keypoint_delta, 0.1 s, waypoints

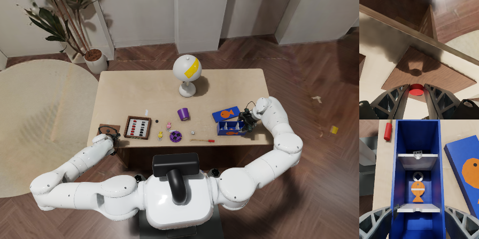R 353 1185 586, -37 93 0, 0 0 100, 60. L -424 1210 528, -20 83 53, -89 7 -44, 18. Camera 1251, 0 88 47, 100 0 0

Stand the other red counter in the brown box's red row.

R491498458479500551530499519 L511479515528510496494502495
